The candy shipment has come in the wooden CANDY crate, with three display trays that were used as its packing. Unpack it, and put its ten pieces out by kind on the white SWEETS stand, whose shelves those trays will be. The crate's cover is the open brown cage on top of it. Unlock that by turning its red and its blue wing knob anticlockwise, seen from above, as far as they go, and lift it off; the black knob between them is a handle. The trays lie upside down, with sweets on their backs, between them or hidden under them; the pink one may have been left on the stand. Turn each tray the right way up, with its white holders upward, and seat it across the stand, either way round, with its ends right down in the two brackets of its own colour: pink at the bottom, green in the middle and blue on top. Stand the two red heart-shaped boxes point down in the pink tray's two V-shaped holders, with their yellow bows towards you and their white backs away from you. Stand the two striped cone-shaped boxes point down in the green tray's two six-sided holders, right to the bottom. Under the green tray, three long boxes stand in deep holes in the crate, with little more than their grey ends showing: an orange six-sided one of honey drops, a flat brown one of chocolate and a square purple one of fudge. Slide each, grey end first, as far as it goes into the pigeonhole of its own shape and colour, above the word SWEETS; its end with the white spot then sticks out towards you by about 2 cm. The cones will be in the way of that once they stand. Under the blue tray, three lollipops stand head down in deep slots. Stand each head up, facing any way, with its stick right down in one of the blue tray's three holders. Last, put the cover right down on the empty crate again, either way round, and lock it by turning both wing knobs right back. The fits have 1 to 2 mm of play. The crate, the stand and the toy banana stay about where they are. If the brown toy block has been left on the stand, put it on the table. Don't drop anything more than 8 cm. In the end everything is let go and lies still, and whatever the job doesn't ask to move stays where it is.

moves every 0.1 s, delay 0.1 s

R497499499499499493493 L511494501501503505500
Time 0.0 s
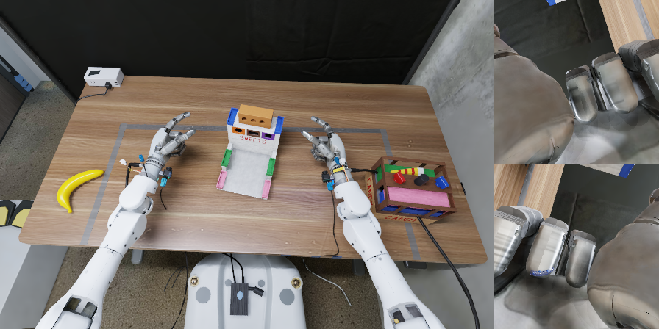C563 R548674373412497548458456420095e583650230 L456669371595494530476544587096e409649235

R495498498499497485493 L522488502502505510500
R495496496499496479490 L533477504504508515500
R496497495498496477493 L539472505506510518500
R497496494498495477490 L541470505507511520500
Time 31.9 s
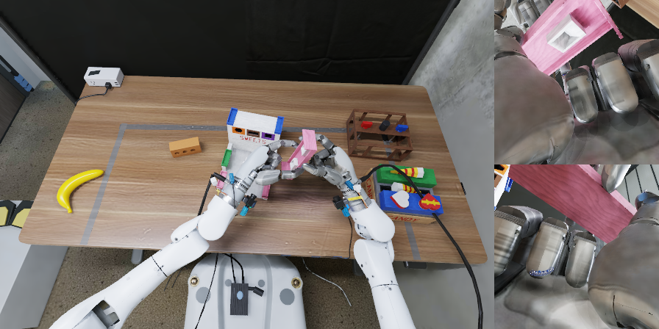C563 R535642330402482500500500400066e579655213 L532650330598519499501499600052e416652234

R528504502
R527503502
R513505503500501492500
R500507503499501486500
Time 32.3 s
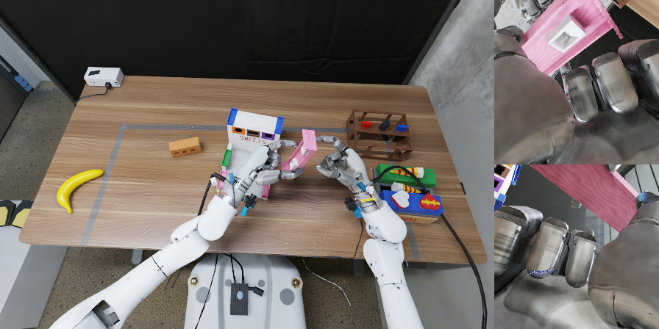C563 R544644330401486501499499400066e583653213 L532650330598519499501499600052e416652234

R495509501498501480500
R496514500497501477500
R502515499497502475500 L501508500500501507490
R506516499497502474500 L503515501501502514490
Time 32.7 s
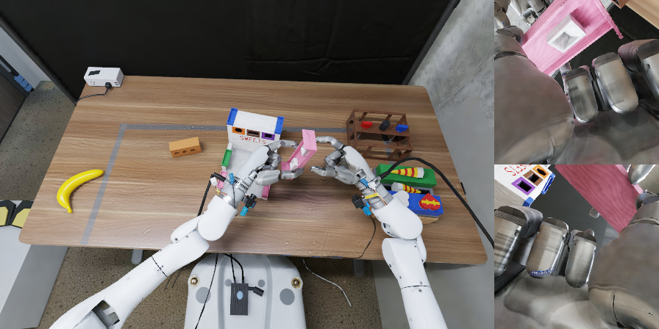C563 R542649331401517503496495400066e592648210 L533652330597522499501500600052e415651235

R512516497497501474500 L500519501503503520490
R516516497497501474500e524480490 L498521501504503524490
R522515497497502474500e523479490 L491522503504504526490
R526512496498502475500 L487521503504504525490
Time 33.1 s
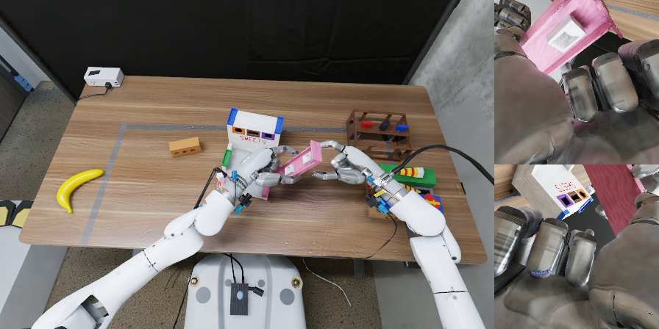C563 R548657331414551503491492401066e602640205 L532663330585553495507498600052e409647239

R531513495498501474500 L480521506504503525490
R534514494497501474500 L478521505503504526490
R536516493496502474500 L472519506504504526490
R535519493496502474500 L468515509505504525490
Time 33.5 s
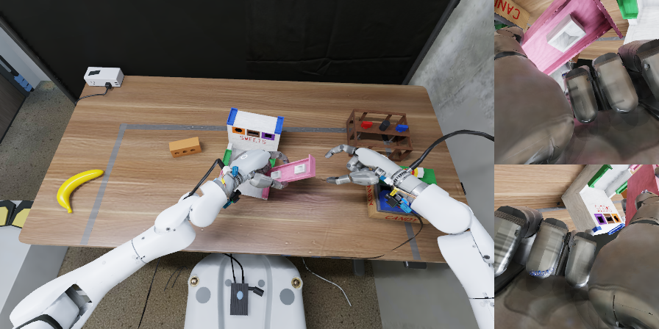C563 R562663329439579502485491402066e611630202 L523675331559580494513497599052e403640245

R534522491497501474500 L462515510504503525490
R534523490497501474500 L458514511504503526490
R535522489496501474500 L454518512504504526490
R535520488496501474500 L451522513504504525490
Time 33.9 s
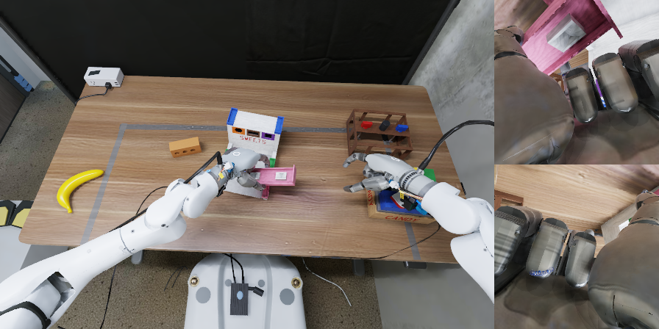C563 R576672325472596498479492403066e616620201 L507684333526597496520499598052e398632250

R537515488496501475500 L454526513504502522490
R538511487496501475500 L459529512503502519490
R541505487496501474500e505486499 L477526507501501511490
R541501486496501474500e503489499 L490521505501500504490
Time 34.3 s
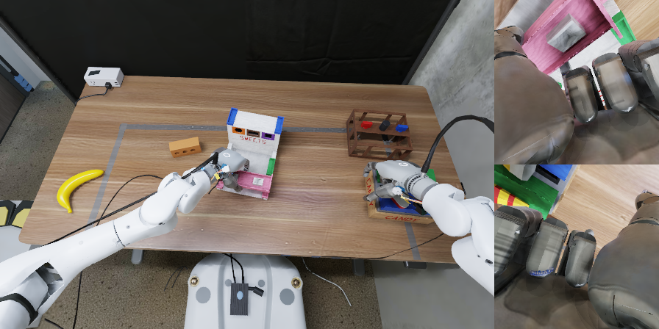C563 R593677320509599492474495404067e620612201 L491696337500600499523501597052e395628253

R540494487497501476500 L500510502
R539489488497501476500 L503504499
R534487489497501479500 L503500499
R527488490497500483500e500498499 L503500500
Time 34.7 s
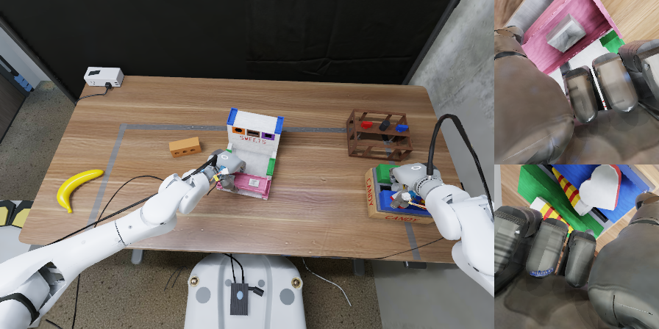C563 R610673315541590487471499404067e621607200 L491699338499600500523500597052e396628253

R515493494499500491500e499504498 L503500500
R502497499 L503499500
R499498501
hold
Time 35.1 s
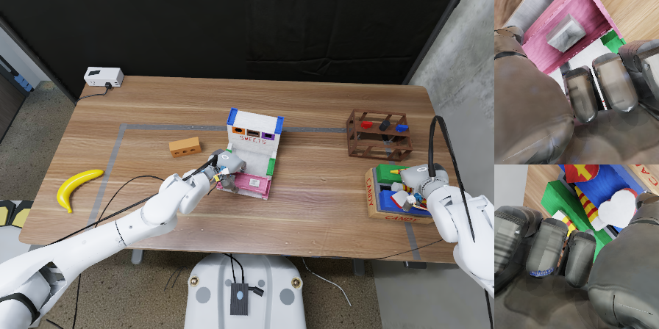C563 R613672313548587485471500404067e621607200 L491699338499600500523500597052e396629253

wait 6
R502506500499500501500 L502501498
R504513500 L505502496
R505518499 L504504496
R505519498e496514498 L502506497
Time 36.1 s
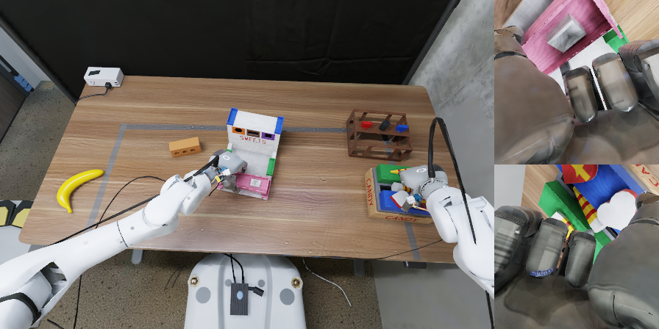C563 R614675313547587485471500404067e621608200 L492699337500600501523500597052e396629253

R505514499e495516497 L500507498
R503510499 L499509499
R502504501500501501493 L499509499
R501502500500501501493 L499508499
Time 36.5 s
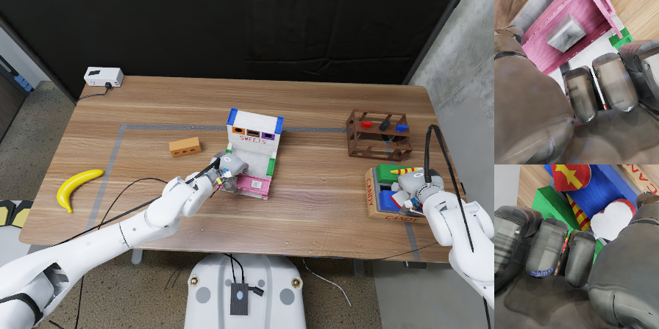C563 R615679313547587485471499404066e620611199 L493701337500600501523500597052e397630253

R500501500499500500474 L499506499
R501501500499500500477e497509499 L499506498
R501501500500500500490e497510498 L499506500
R501501500500501501490 L499507500
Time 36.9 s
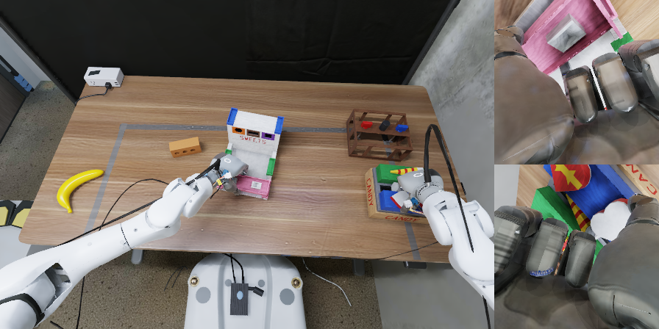C563 R616679313546587485471499404052e619613199 L493703337500600501523500597052e397630253

R500501500500500500490 L499505500
L499503499
L499502499
L499502499
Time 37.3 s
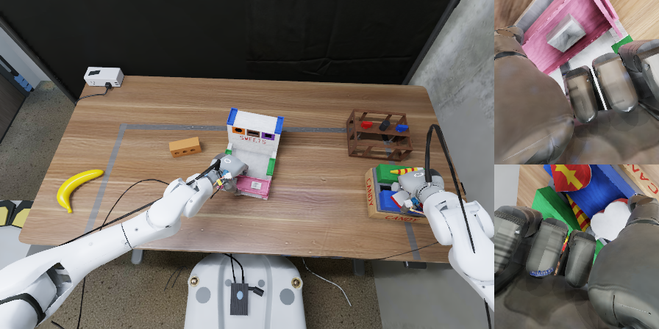C563 R616680313546587485470499404052e619613199 L493704337500600501523500597052e398631253

L499502499
hold
hold
hold
R500491499 L500501500500500500521
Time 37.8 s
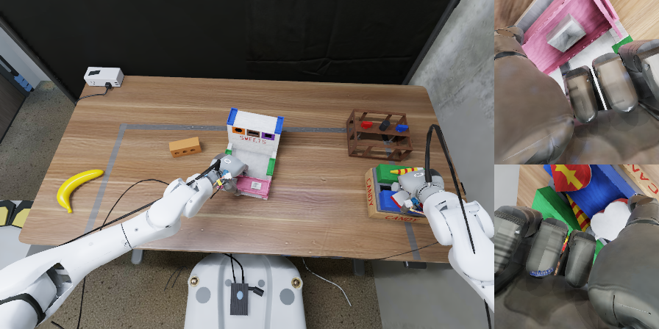C563 R616680313546587485470499404052e619614199 L493704337500600501523500597052e398631253

R500481499 L500501500500500500521
R488478507502499503490 L500500499500500500512
R475482513504498507490
R457494520507496512490 L500489500
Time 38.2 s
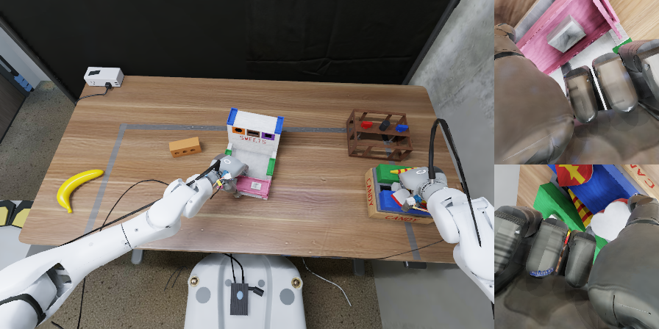C563 R611674314542590486472498404052e618615199 L492704337500600500523500597067e397630253

R444504526510496515490 L500479501
R436508525509495517490 L503472490496498496500
R435505525509494518490 L506471477492497492500
R436499526510495519490e484531508 L511482456486497488500
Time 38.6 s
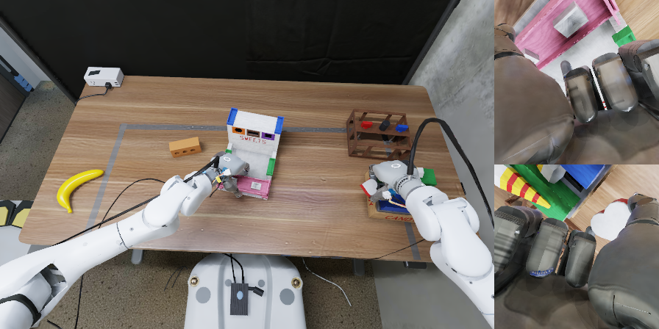C563 R587677324521598500478505403052e615622202 L494695332505600494521505598067e395629251

R435496524510495519490e481533507 L514493442481496486500
R434492522511494519490 L515496437479495485500
R435489521511494520490 L517494438480495485500
R437486519510495521490 L517493445480495485500
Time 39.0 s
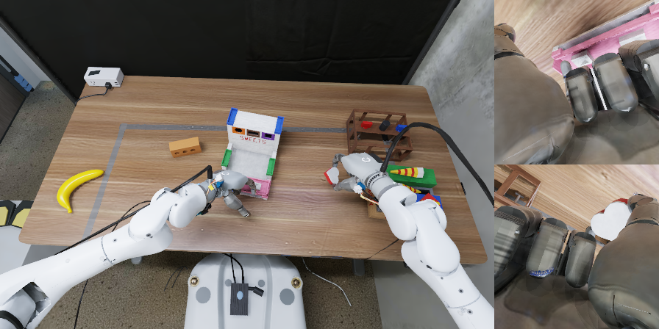C563 R560676333493599516484514402052e608633205 L501690309528591468518528594067e391630243

R438483517510495521490 L517494449479496485500
R438477515511494521490 L516494459480495485500
R439475513511494522490 L516495466480495484500
R444471510511494523490 L516495473479495484494
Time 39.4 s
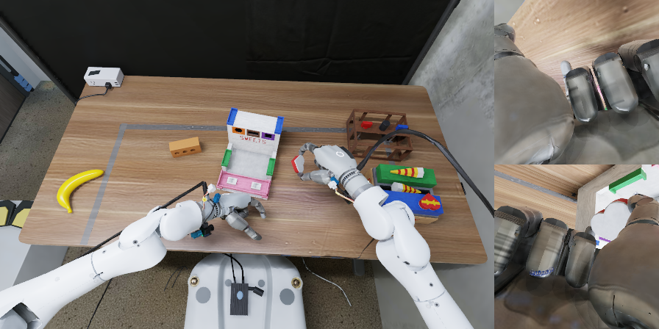C563 R534668339462588528487525404052e599643207 L508686292548569446522550584067e389633236

R447469507511494523490 L515496479479495485494
R454466503511494523490 L514492485480495485495
R458465500511494523490 L514488488480494484500
R465464498511494523490 L512485492480494484500
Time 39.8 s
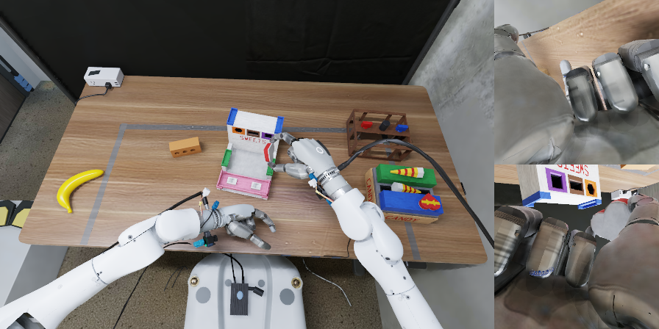C563 R514654340433565536486537408052e589650210 L514682285565538434529568567061e391637231

R468464495511494523490 L511484493479495484500
R475464492511494522490 L508481498479495484495
R479464490510494522490 L506479501480495484495
R487468490509495521490 L503478505480494484500
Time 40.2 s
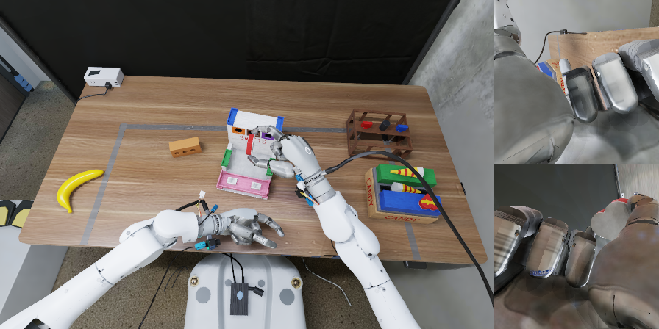C563 R502639336413533537481547414052e581654213 L517673283574501432542577547055e394641227

R491471489509495520490 L502478507480494484500
R497485495505497511490 L499478511480495484494
R500496502 L497477514479495484494
R502498503 L493478520480494485495
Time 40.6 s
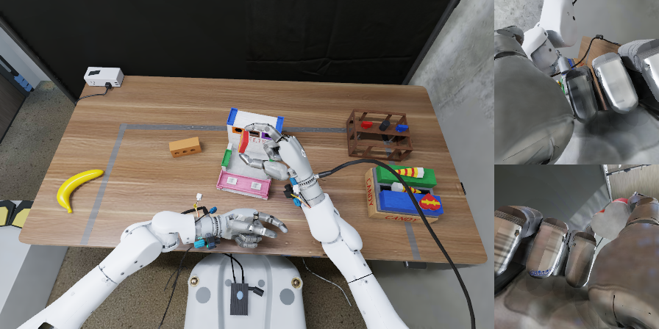C563 R499632332407515534478550416052e576656216 L517663287574465443557578527049e398645224

R502499502 L491478522480495484500
R502499501 L487479525480495484500
R502499501 L485480528480494484500
R502499501 L482483531480494484495
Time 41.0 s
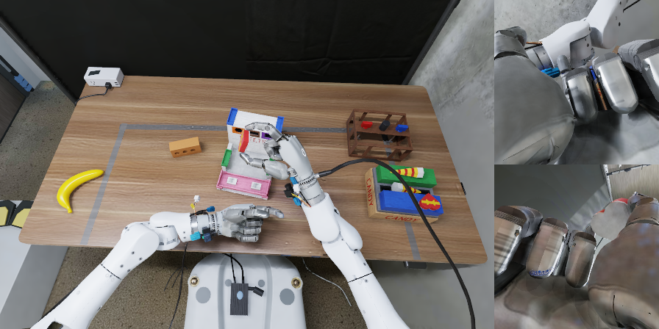C563 R499632333407515534478550416052e576656217 L512654297567435463572568510046e402647224

L481486532480495484495
L478488536480495485500
L475488539480495485500
L473492542480494485494
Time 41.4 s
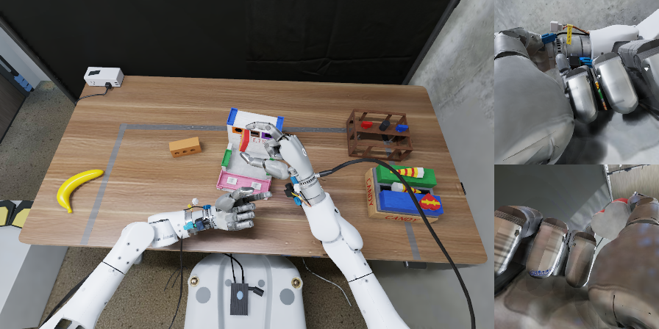C563 R499631333407515534477550417052e576656217 L503649311551414491586552496040e406650226

L471496543481494484494
L475492540483495486500
L480487538485496488500
L492480525492498493500
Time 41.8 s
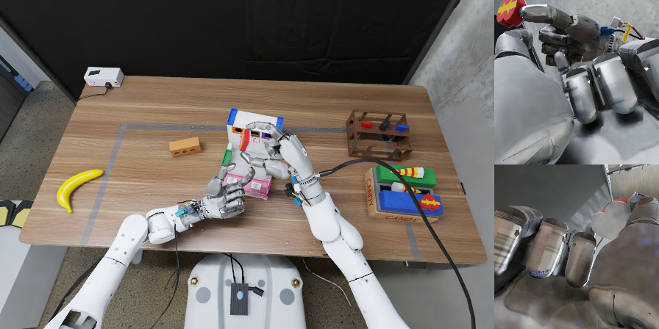C563 R499631333407515534477550417052e576656217 L493645327533407518594532491034e410651228

L503478514498499498500
L504484505
L501491502
L500497501
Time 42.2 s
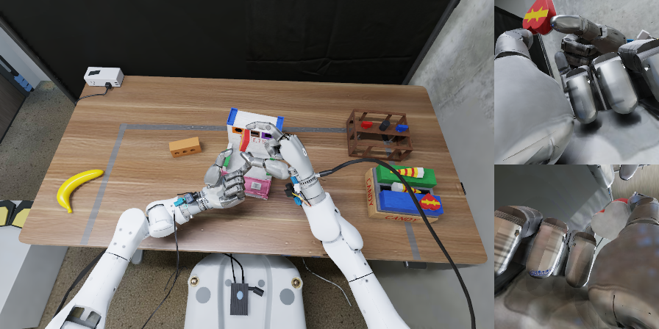C563 R499631333407515534477550417052e576656217 L494641330531407521595530491034e411651230

L500497501
L500498501
L500498501
L500498501
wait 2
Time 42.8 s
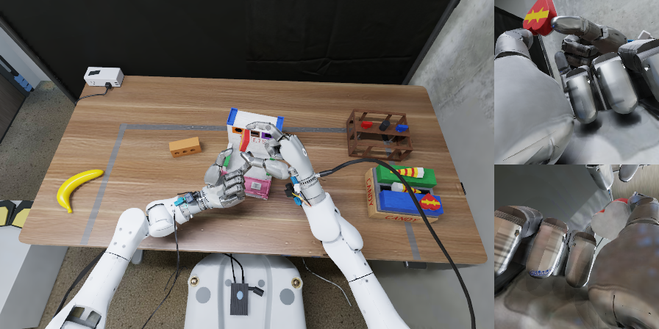C563 R499631333407515534477550417052e576656217 L494640330531407520595530492034e411651230

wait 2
L502493501499500500500
L505487503
L506483503499500499500
L507483503
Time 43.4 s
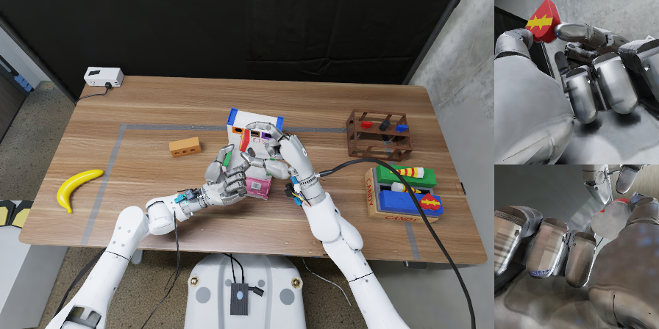C563 R499631333407515534477550417052e576656217 L495636331531407522595530491034e411651230

L504486502
L503491501
L501496501500500500490
L500498500500500500490
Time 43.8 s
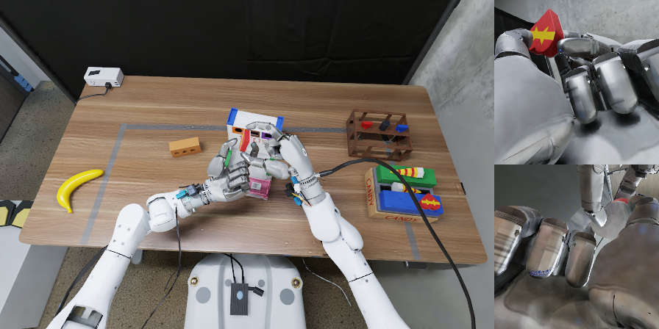C563 R499631333407515534477550417052e576656217 L497632332531407522595529491028e412651230

L500499500500500500475
L500500500500500500478
L500500500500500500490
L500500500500500500490
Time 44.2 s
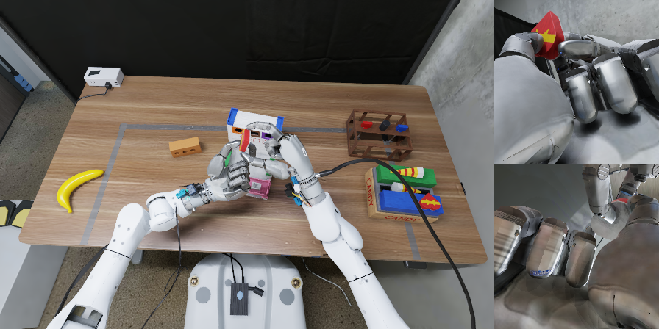C563 R499631333407515534477550417052e576656217 L497631332531407522595529491013e412651230

L500500500500500500490
hold
R500500500500500500522
R500500500500500500522
R500500500500500500511
hold
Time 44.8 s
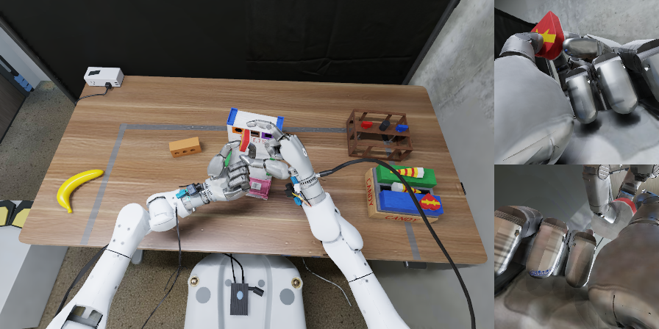C563 R499631333407515534477550417067e577656216 L497631332531407522595529491013e412651230

R510499497
R519497493
R524497491
R523498490
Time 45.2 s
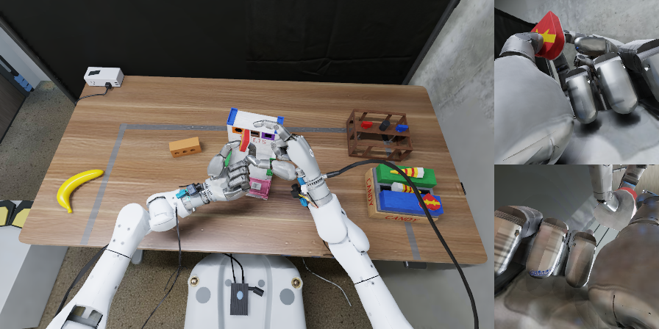C563 R506630331407514534477550417067e580655214 L497631332531407522595529491013e412651230

R522509506495504494500 L504504493508500505490
R520519521490508489500 L507507485516499511490
R526525527486510486500 L507509484519498514490
R531528527484511485500 L507510483520498514490
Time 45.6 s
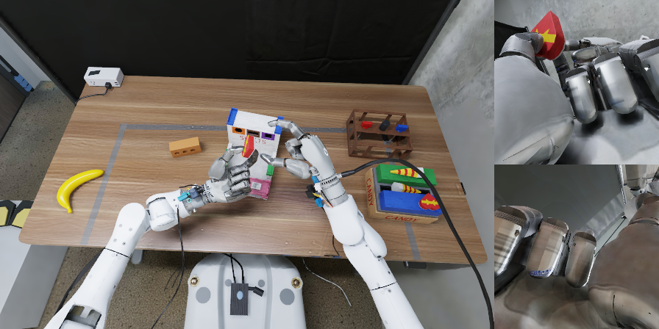C563 R515637338414531540474541413067e586652210 L499634328542409505591542500013e410651230

R539530524484512484500 L507515483520499514490
R542530520484512484500 L507517483520499514490
R548530515484512483500 L505519487520498514490
R550529511484512483500 L504519488520499514490
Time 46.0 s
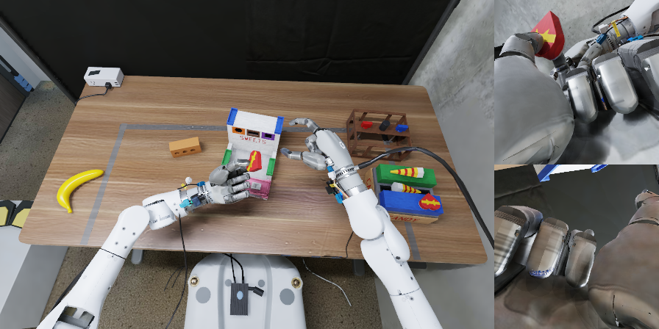C563 R533650347432560542466525410067e592648207 L502640322559422480581556518013e407649230

R556527505484512483500 L504523489520499515490
R558525501484511484500 L502522492521498515490
R562521495484512484500 L500522494521498515490
R563519491484512484500 L500524495520499514490
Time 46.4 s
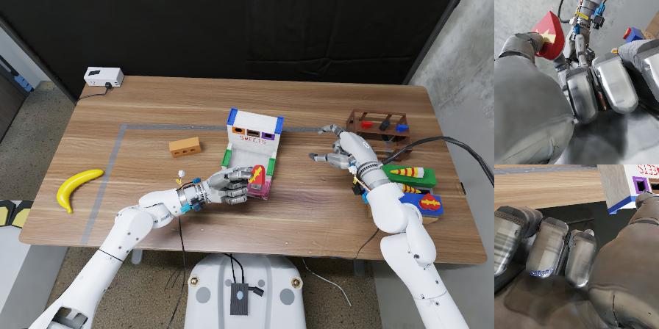C563 R558662347455583534454512412067e600642206 L503649318574445461567563538013e405648230

R563515486485511484500 L498525498520499514490
R564513484486510484500 L496526501520498515490
R563509480486510485500 L494526504520498515490
R563508476485510486500 L493527505520498515490
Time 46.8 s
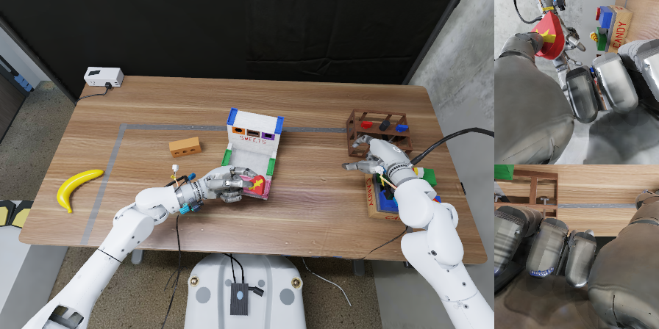C563 R584668340479596519442503419067e609632206 L503659318583475450554560559013e403646231

R562506473486510486500 L491526508520498515490
R563505471486510485500 L490525510520498515490
R561506468486510486500 L488524512520498515490
R561505466486510486500e512474495 L487524514520498514490
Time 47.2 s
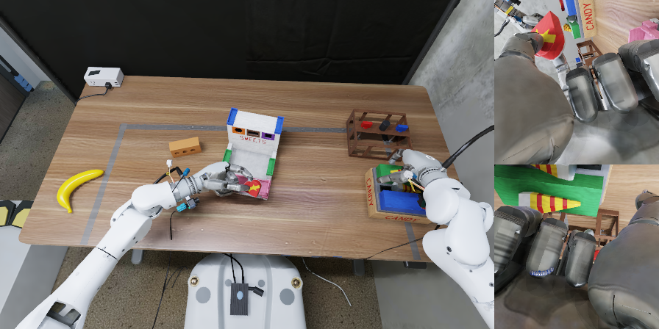C563 R608670328499600501431500428067e616620206 L499669321586508449541549577013e402645233

R557505465487509487495e509478494 L485522516520498514490
R552504466488508489495 L485521518520498515490
R540503472490507491500 L483518520520498515490
R530502478493505493500 L482517521520498514490
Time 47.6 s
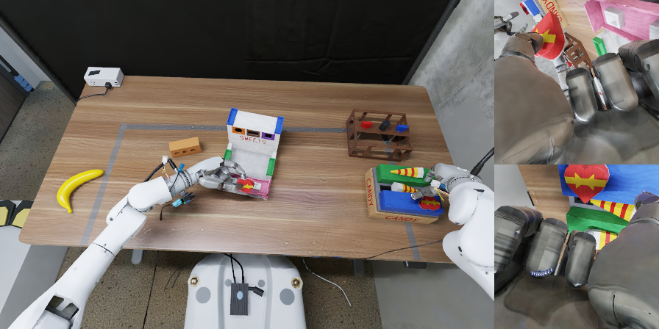C563 R628671315513598484423500437065e619613204 L494678328582540459531531590013e401644236

R515502488496502497500e500501496 L480515522521498514490
R506502494e498506498 L480513523521498515490
R501502499 L480513522518498514490
L482515520517498512490
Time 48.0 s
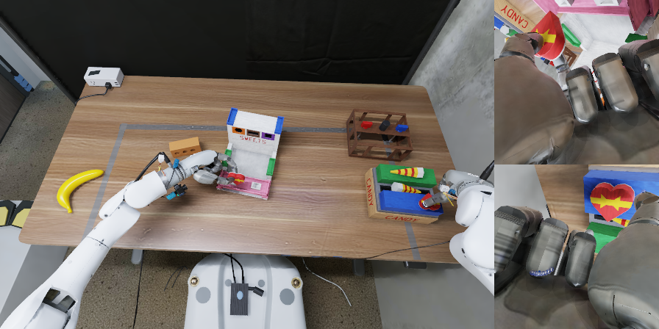C563 R632671311516597480422500438065e620611203 L487683336572565476525507597013e401642239

L488519512510498507490
L495521505502499502490
L500514501
L501505501
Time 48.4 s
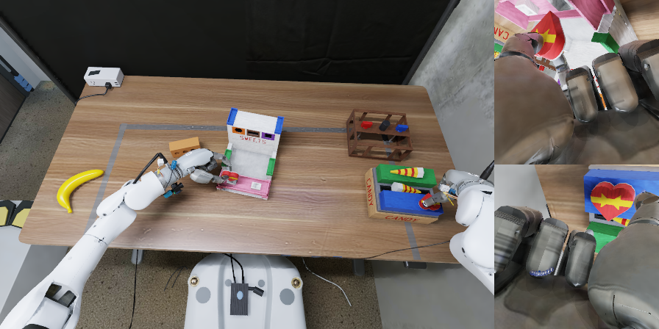C563 R632672311516597480421500438065e620611203 L484690339569571483523501597013e401642240

L500499502
hold
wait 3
R500506499500501499500 L501503500
R500513499 L501506500501500499490
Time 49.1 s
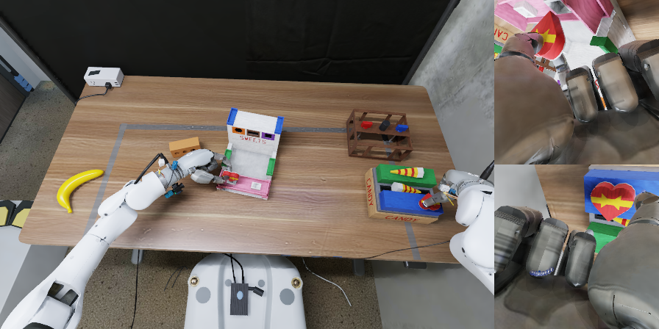C563 R632672311516597480421500439065e620612203 L484690340569571483523500597013e402642241

R500518498499500500500 L501507499
R501518498 L501507499
R501514499 L501504500
R500510499e496511499 L501504500
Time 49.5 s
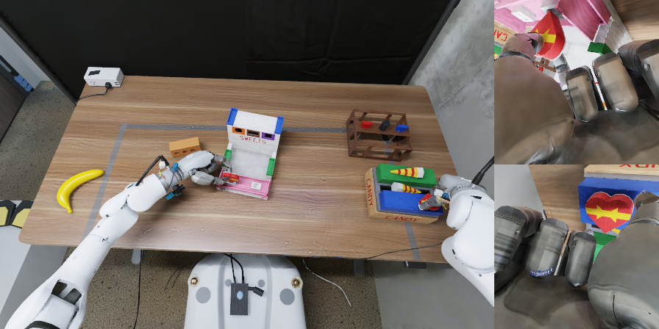C563 R632679311516596479421500439065e619614203 L484693340569570484523500597013e404642242

R500504500500500500492e496510499 L501505500
R499502500500501500492 L501506500
R500500501500501500474 L501506499
R500500500500500500477 L501505499
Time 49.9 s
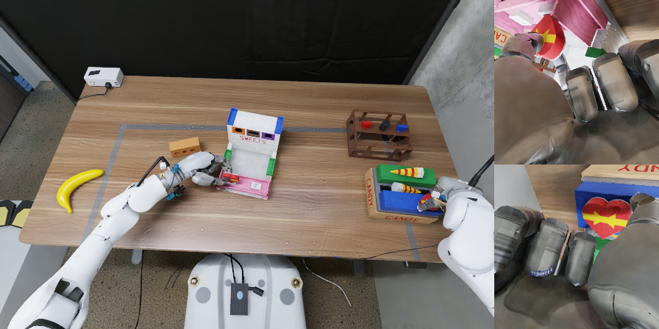C563 R632680311516596479421500439045e618616203 L484694340569570484523499597013e405643242

R500500500500500500490 L501503499
R500500500500500500490
R500500500500500500490
hold
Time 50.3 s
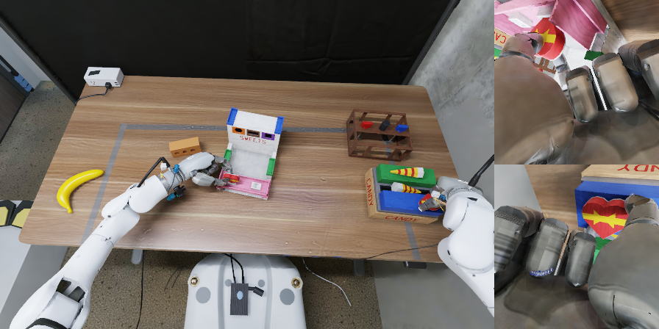C563 R632680311516596479421500439045e618616203 L485695340569570484523499597013e405643243

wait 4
R500491500 L500501500500500500521
R500482500 L500501500500500500521
R502477504502497496490 L500500500500500500514
R504479506503495493490
R505490508505490487490
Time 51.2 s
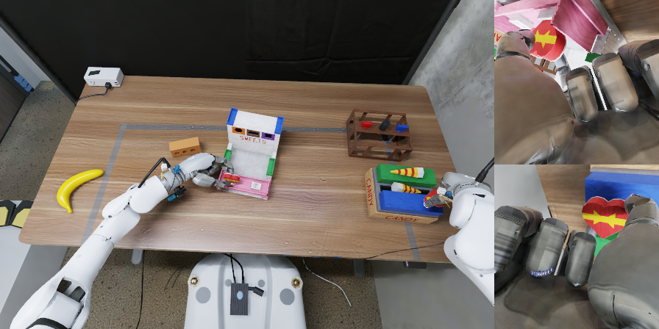C563 R634672312521596481423505437045e619614202 L485696339569570484523500597028e405643243

R506499511507487482490e497506484
R501506508506486481490e496508484
R496507506506486482490
R491503507507486482490
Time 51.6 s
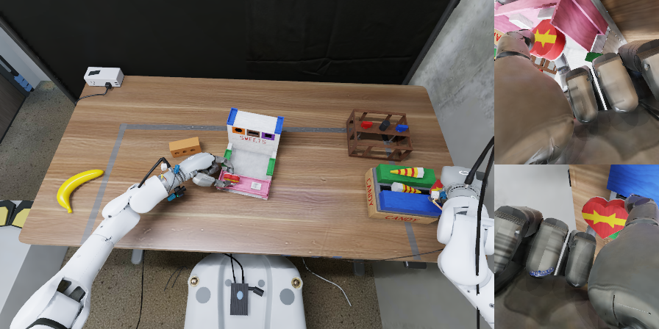C563 R636670318550587499442533426045e618615198 L485695339569570484523500597029e405643243

R488504505506486482490
R482503504506486481490
R480502503506486481490
R473502503505486481490
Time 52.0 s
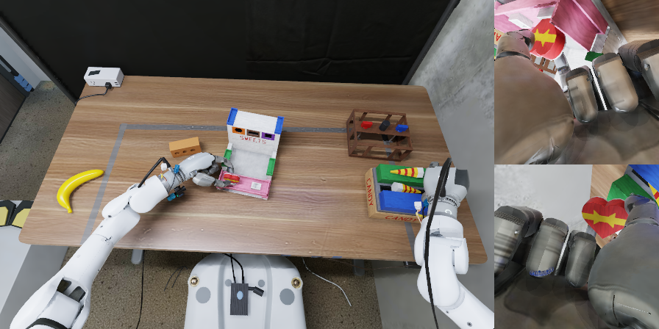C563 R629668322570568520470554421045e617616196 L485695340569570484523499597029e405643243

R471501502505486480490e494513497
R464498505503487480490e493516500
R462499505501489481490
R457495510499489480490 L496491501
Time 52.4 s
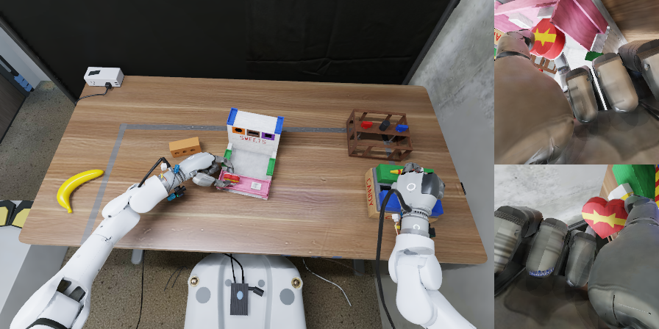C563 R616666323582544538503562421045e616620197 L485695340569570484523499597029e404642242

R454493512497489478490 L492481501
R452491516495491478490 L501469501502502504500
R451489519494492478490 L514463498504504509500
R451487520495492479490 L537456496509508513500
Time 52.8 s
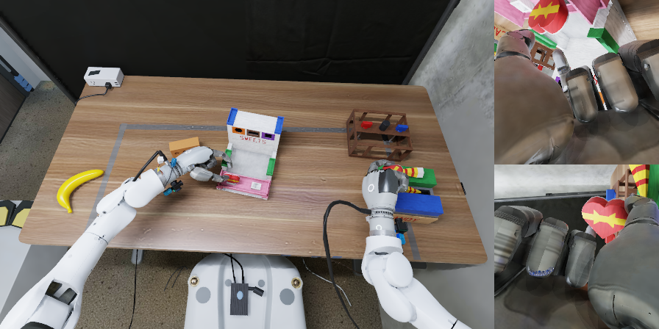C563 R597665329586519547533548419045e614624202 L486684341565574484524499597029e401640242

R452486520495492479490 L550456495511510517500
R452489519494493480490 L558452497512511518500
R453488519494493480490 L558446501513511518500
R453489518495492481490 L558442504514511517500
